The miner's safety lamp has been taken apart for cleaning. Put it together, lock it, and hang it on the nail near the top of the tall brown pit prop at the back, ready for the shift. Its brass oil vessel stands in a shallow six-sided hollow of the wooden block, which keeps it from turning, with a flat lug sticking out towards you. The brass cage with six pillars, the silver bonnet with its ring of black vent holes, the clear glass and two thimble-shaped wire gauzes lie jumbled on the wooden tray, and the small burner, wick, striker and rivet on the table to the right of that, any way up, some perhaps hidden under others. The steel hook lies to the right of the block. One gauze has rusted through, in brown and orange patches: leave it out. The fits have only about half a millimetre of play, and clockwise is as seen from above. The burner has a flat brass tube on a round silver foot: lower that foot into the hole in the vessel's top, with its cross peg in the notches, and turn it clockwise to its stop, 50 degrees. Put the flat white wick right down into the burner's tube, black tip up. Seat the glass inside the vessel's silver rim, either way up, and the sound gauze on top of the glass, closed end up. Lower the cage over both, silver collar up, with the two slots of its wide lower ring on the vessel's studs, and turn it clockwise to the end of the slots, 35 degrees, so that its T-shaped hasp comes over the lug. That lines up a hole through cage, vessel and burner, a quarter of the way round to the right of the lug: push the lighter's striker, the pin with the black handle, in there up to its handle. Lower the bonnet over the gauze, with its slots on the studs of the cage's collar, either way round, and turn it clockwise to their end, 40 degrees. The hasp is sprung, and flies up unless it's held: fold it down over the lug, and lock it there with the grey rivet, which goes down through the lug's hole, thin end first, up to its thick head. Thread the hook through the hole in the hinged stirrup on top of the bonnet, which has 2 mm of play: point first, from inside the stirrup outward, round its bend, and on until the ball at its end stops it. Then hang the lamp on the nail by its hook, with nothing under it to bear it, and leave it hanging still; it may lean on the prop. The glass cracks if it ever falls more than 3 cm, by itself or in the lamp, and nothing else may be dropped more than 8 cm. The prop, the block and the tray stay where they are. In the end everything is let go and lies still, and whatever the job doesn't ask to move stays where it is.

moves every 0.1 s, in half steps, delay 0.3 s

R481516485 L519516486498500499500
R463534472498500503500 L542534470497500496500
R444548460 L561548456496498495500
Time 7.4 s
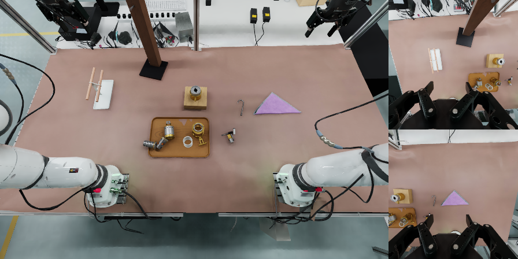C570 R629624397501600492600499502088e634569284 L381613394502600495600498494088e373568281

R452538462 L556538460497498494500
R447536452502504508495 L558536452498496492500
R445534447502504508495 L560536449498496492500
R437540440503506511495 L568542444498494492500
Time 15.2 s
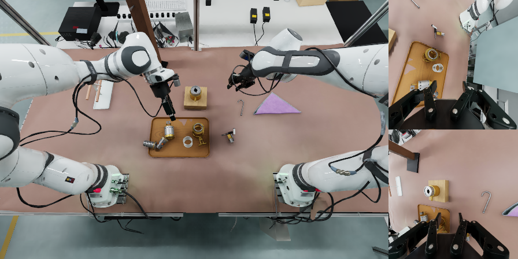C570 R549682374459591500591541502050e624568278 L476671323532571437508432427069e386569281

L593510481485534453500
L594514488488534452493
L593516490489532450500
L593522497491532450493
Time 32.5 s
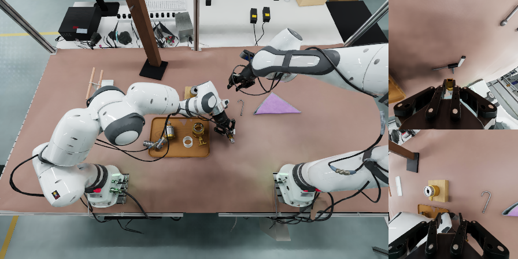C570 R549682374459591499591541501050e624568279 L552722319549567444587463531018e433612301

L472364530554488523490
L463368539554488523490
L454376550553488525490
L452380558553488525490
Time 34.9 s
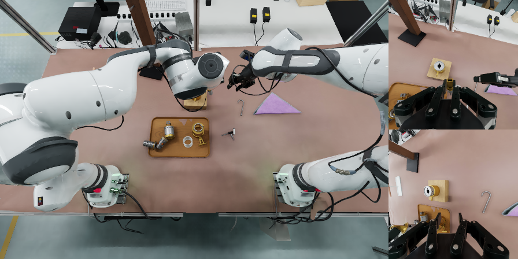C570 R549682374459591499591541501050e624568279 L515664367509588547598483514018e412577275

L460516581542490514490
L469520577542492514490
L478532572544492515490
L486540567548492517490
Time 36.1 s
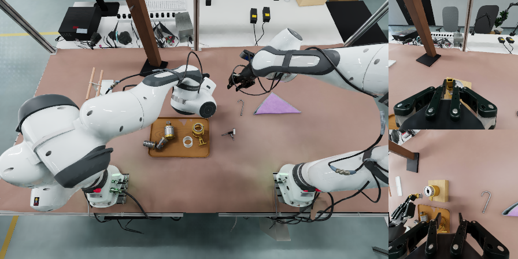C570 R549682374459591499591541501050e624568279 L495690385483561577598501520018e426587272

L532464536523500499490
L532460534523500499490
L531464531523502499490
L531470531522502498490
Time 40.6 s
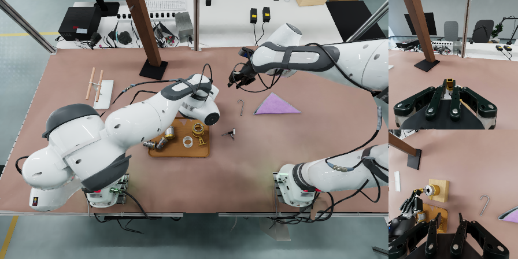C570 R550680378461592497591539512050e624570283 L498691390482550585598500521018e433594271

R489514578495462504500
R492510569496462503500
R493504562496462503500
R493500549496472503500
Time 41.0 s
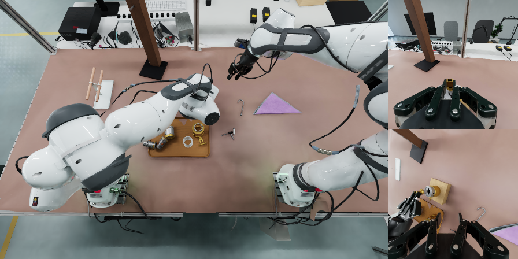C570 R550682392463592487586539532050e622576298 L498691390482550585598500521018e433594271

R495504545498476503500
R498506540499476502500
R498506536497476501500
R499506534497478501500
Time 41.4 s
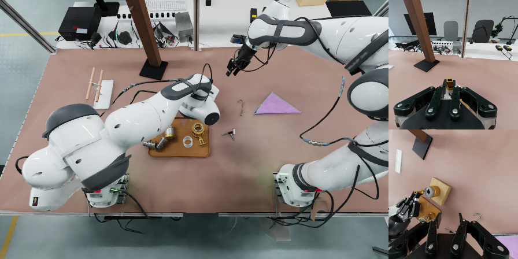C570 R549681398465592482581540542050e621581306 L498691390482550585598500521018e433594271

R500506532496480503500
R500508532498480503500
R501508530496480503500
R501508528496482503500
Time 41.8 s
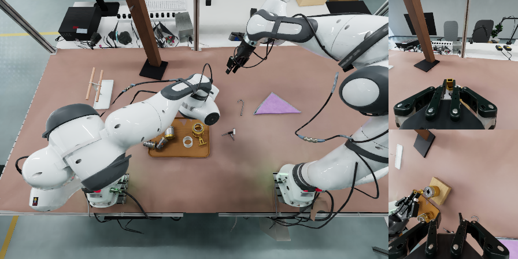C570 R549681402466592480579539548050e620584310 L498691390482550585598500521018e433594271

R500508521496484503500
R498508515499488502500
R501508510499490502500
R502506505499490502500
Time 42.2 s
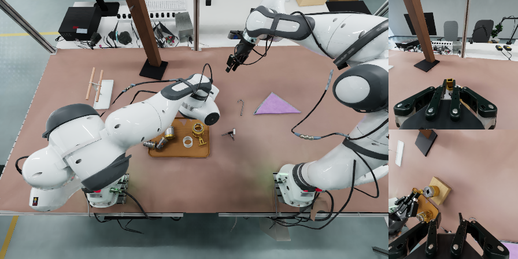C570 R549681405467592478576540551050e619587314 L498691390482550585598500521018e433594271

R502506505499490502500
R502506505497492501500
R502506505
R500504504
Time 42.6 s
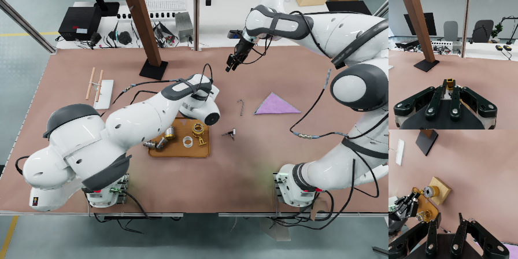C570 R549681406468592477574540554050e619588315 L498691390482550585598500521018e433594271

hold
hold
hold
R499496497
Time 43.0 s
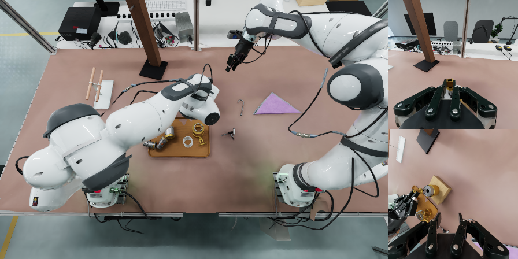C570 R549682406468591475573541555050e619590317 L498691390482550585598500521018e433594271

R500498496
R500498496
R500498496
R500498496
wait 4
L501506498497504501490
L504512497495510502490
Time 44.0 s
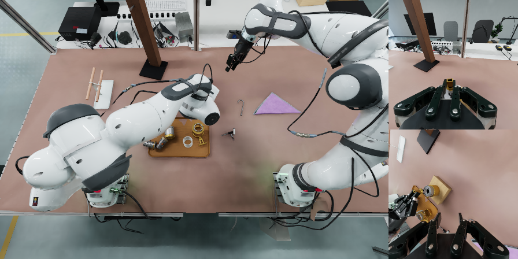C570 R548682407468591475573541555050e618590317 L499691390482550585598500520018e433594271

L503516499495510502490
L497518498496506503490
R502502497 L492516498
R502502497 L493516496
L494512494
L497510494
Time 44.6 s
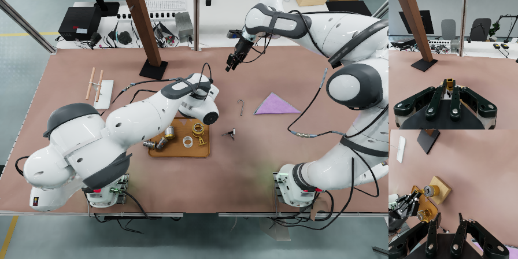C570 R549682407468591475573541555050e619590317 L500693391485552584598500517018e433595272

L497506494
L497506494
L497504494
L497504494
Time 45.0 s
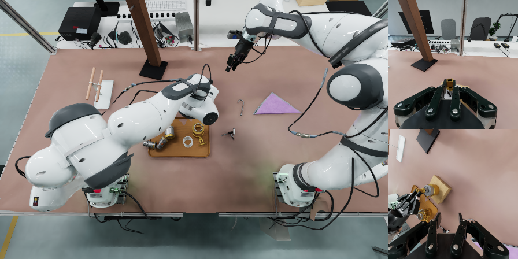C570 R549682406468591475573541555050e619590317 L499694391485552584599501517018e434595272

L496506495
L496506495
L495506497
L497504498
L498504499
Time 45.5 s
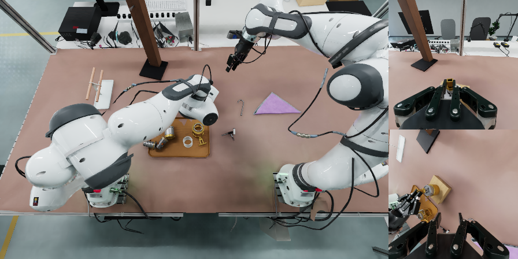C570 R549682406468591475573541555050e619590317 L499695390485552584599502516018e434595272

hold
L500504500
L500506500
L500508500
L498510499
L498512499
L498516499
L498518499
L498520499
L498518499
L498514499
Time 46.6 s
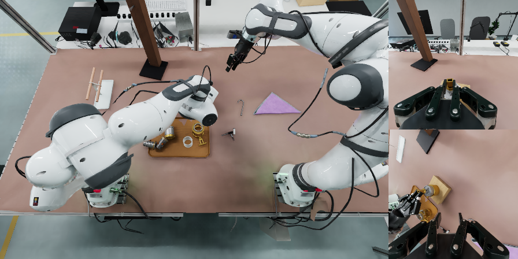C570 R549682406468591475573541555050e619590317 L499695390485552584599502516018e434595272

L498508499
L500506500
L500504500
hold
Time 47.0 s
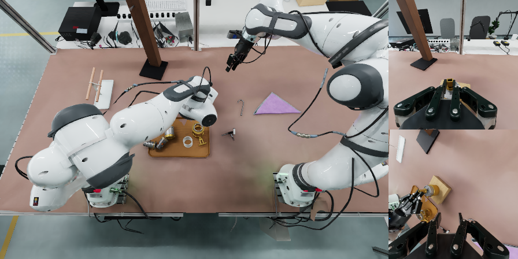C570 R549682406468591475573541555050e619590317 L499697390485552584599502516018e434596272

hold
hold
hold
hold
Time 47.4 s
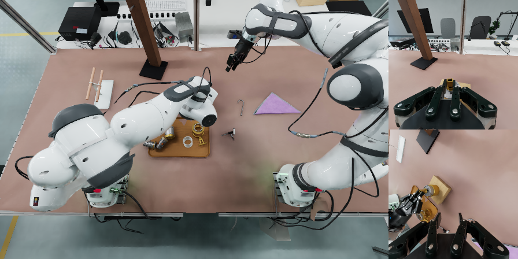C570 R549682406468591475573541555050e619590317 L499698390485552584599501516018e435596272

L500504500
L500508500
L500512500
L500516500
L502520501
L502520501
L502516501
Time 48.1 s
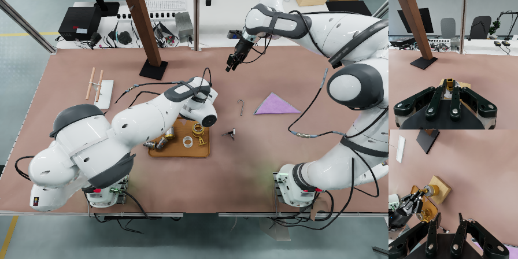C570 R549682406468591475573541555050e619590317 L499699390485552584599501517018e435597272

L502510501
L502504501500502500520
L499504502498502499520
L499504502498502499520
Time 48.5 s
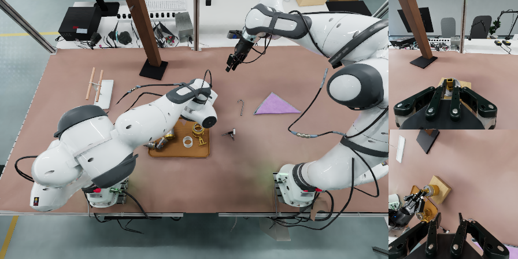C570 R549682406468591475573541555050e619590317 L499701390485552584599501517018e436598272

L499502502498500499510
hold
hold
hold
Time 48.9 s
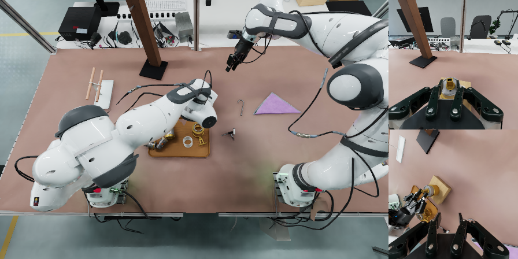C570 R549682406468591475573541555050e619590317 L499702390485552584599501517038e436598272

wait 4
L501486489
L504474480
L505460466
L506448456
L497450455487498499500
L490460460471498498500
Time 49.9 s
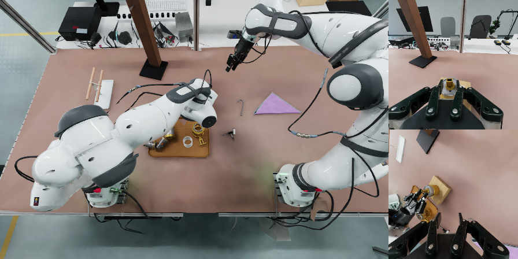C570 R549682406468591475573541555050e619590317 L500700389486552584599500516038e435597272

L481470473458496497500
L475478488450496495500
L476484498447498493500
L483490502446498491500
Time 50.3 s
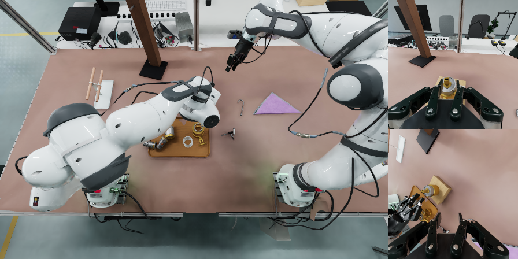C570 R549682406468591475573541555050e619590317 L503695385488557581599499516038e432593272

L489494503446500491500
L498496503448500492500
L503498504448500492500
L503500504449500492500
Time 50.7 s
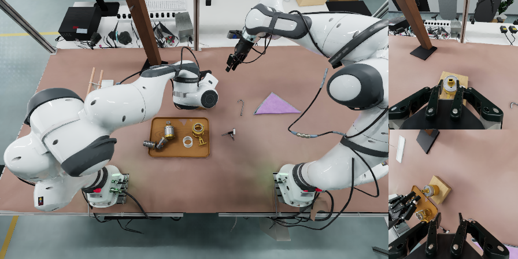C570 R549682406468591475573541555050e619590317 L499692387489578562598499519038e424587281

L503500502448500494500
L504502500448500494500
L508506502448500494500
L513514505449500492500
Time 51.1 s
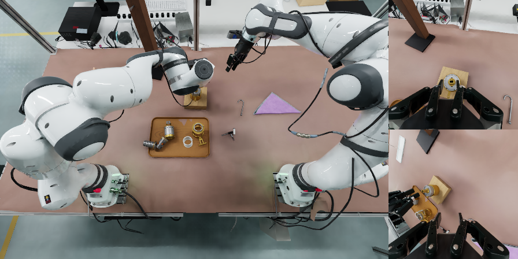C570 R549682406468591475573541555050e619590317 L498691389493590544598498519038e419587288

L517520503462500495500
L521528500463502496500
L523532492463502496500
L524534486462502495500
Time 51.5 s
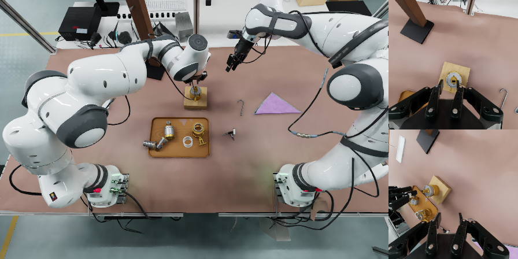C570 R549682406468591475573541555050e619590317 L496689391496597522598499522038e417589295

L522526489471502495500
L521520491480504496500
L522514489486504497500
L520508484488504498500
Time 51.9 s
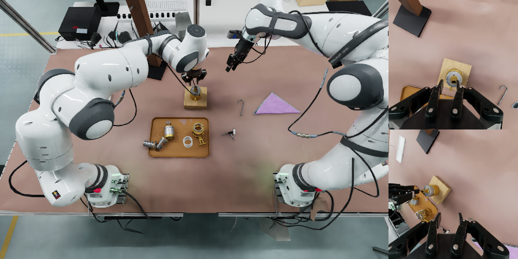C570 R549682406468591475573541555050e619590317 L496692391498600506597501523038e418594301

L520506481489504499500
L517508482490504497500
L513508489492504498500
L508508493
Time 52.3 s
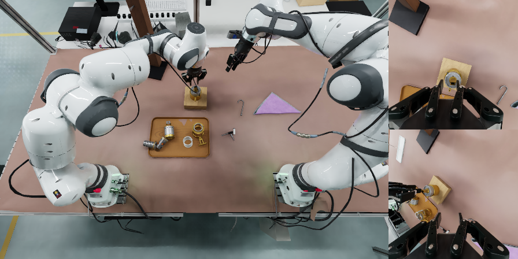C570 R549682406468591475573541555050e619590317 L497693392499600504597501523038e419596304

L503506499
hold
hold
hold
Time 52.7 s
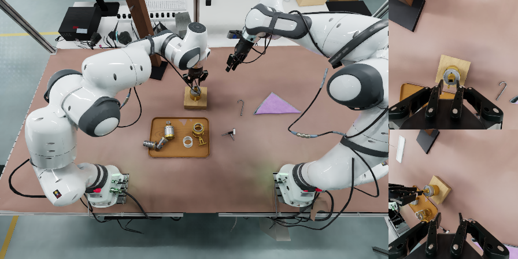C570 R549682406468591475573541555050e619590317 L499694390499600500598501521038e420597304

L497496498
L497498496
L497498496
L497498496
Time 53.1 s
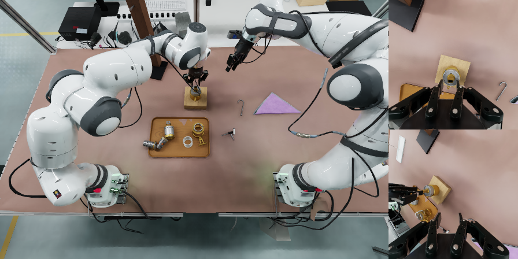C570 R549682406468591475573541555050e619590317 L499694390500600500598500521038e420598305

L497498496
L497498496
L497506498
L498514499
L498524499
L498534499
L499540502
L503542504
L505540507
L505536507
L505528507
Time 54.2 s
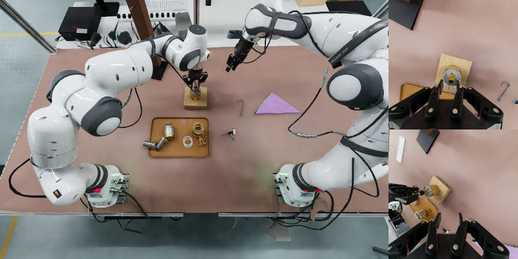C570 R549682406468591475573541555050e619590317 L498697389499600499598502521038e420599305

L506524506
L506516506502498497495
L506514506502498497495
L503510506504498497495
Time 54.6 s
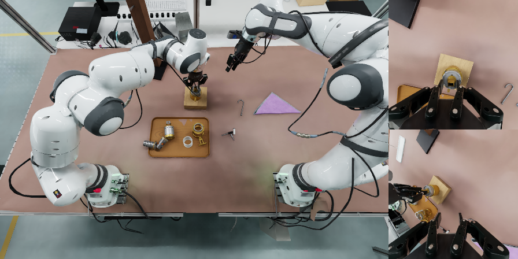C570 R549682406468591475573541555050e619590317 L498701390498600499598502521038e421600305

L503510506
L506510506
L504510505
L503510504
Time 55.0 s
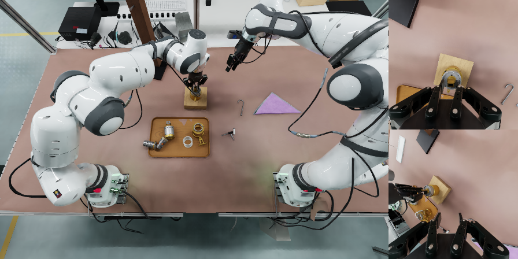C570 R549682406468591475573541555050e619590317 L498702390499600499598502521033e421600306

L502508501
L502504501
hold
L502498501500500500495
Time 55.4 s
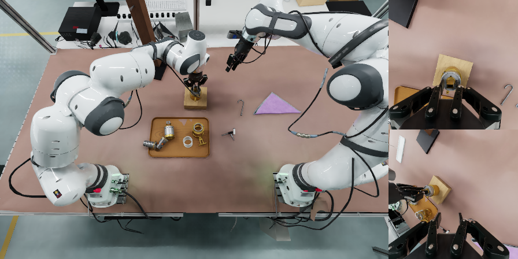C570 R549682406468591475573541555050e619590317 L499703390500600500598500521033e421600306

L502498501500500500495
hold
hold
hold
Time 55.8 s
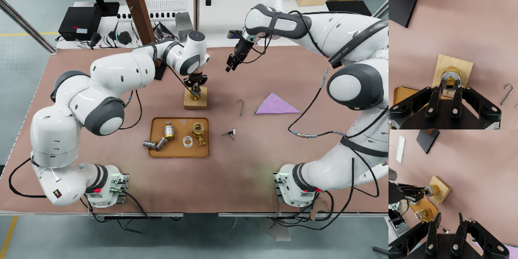C570 R549682406468591475573541555050e619590317 L499703390500600500598500521030e421600306

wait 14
L498502499500500500472
L498502499500500500472
L498500499500500500474
L498500499500500500481
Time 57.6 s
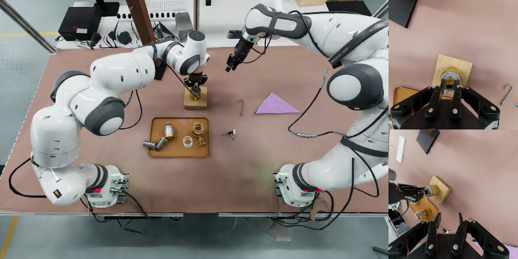C570 R549682406468591475573541555050e619590317 L499703390500600500598500521027e421600306

L498500499500500500481
L498500499500500500481
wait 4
L498504499
L498506499
L498508499
L498510499
L498512499
L498512499
L498512499500504500490
L498510499500510500490
L498510499500522500490
L498510499500532500490
L498510499500540500490
L498510499500542500490
